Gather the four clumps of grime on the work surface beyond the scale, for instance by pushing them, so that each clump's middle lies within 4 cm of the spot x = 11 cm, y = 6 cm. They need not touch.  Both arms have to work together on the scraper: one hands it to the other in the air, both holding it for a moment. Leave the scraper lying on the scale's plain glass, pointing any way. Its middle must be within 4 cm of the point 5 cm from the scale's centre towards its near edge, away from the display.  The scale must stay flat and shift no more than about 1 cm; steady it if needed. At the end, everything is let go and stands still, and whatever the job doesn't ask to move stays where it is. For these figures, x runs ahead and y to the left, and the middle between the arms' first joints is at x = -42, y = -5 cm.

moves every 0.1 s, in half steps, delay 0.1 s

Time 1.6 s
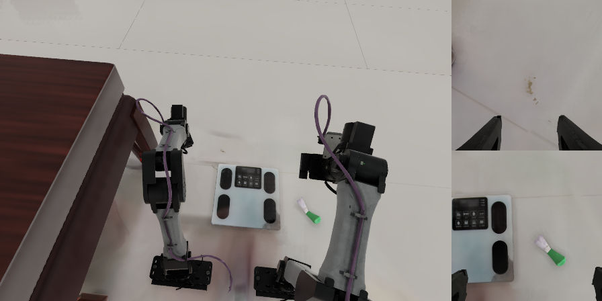C558 R570655333505588548599501488090 L454717392481592535589501546041

L487562523509474503500
L490544514508480504500
L491538505504488505500
L492542503501492504500
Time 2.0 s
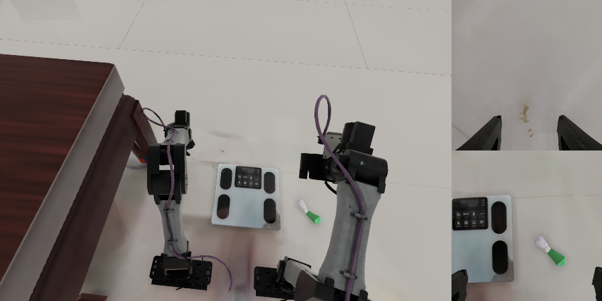C558 R570655333505588548599501488090 L453724396477590537584499554041

L494542496499494503500
L495540491497496503500
L495530491497496503500
L494522494
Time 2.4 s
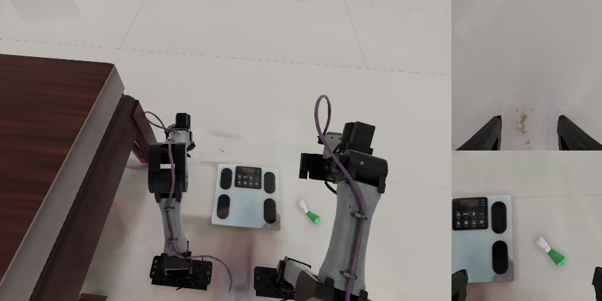C558 R570655333505588548599501488090 L453728396477590538584498555041

L494518494497496503500
L495520491495496504500
L494520489495496504500
L494520489495496504500
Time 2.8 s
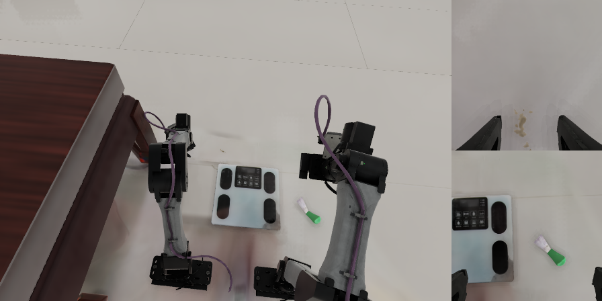C558 R570655333505588548599501488090 L453728396477589538584498555041

L497516491
L497510492
L499504496
hold
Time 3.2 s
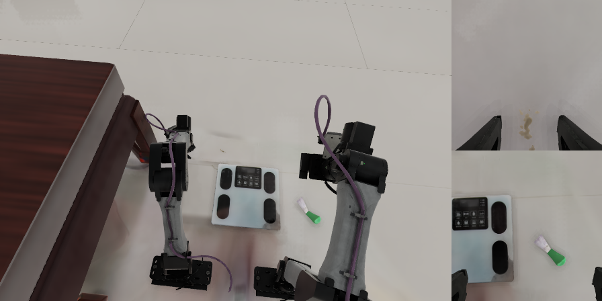C558 R570655333505588548599501488090 L453730395475590536583500556041

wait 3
L502510499
L502520499497500499500
L502528493495502497500
L504532486491502497500
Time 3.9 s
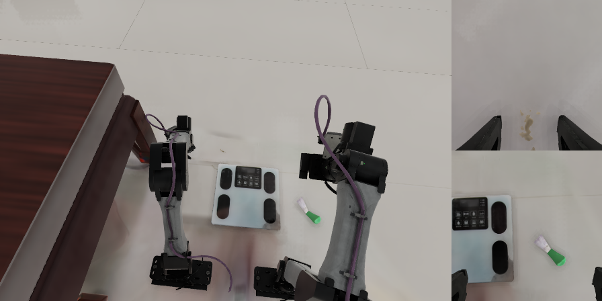C558 R570655333505588548599501488090 L453731396475589537583500556041

L506540475486502496500
L507550466481502494500
L509558459477502493495
L511568452472504493495
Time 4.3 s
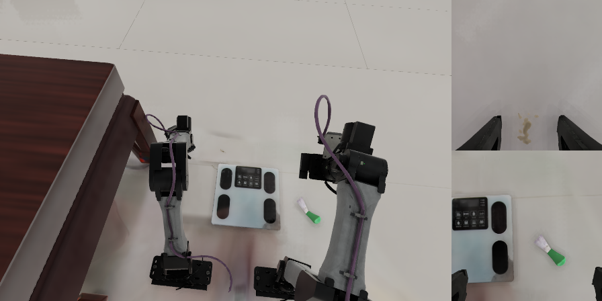C558 R570655333505588548599501488090 L453731396475589538583500556039

L511568450472504493472
L511566450472504493474
L511564450472504493486
L511562446472504493500
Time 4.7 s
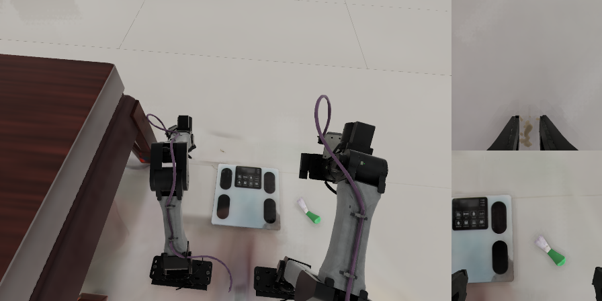C558 R570655333505588548599501488090 L453731397474589538583500556014

L511562446472504491500
L511564446472504493500
L506518468484502495506
L501472489497502497500
L515468493
L528466497
L561460513
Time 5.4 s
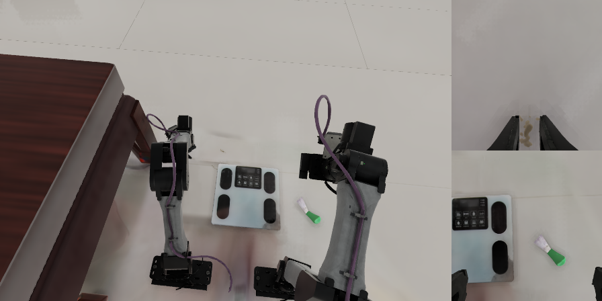C558 R570655333505588548599501488090 L453731396474589536583501556014

L591454531
L612454549
L615472548
L609494535494494500500
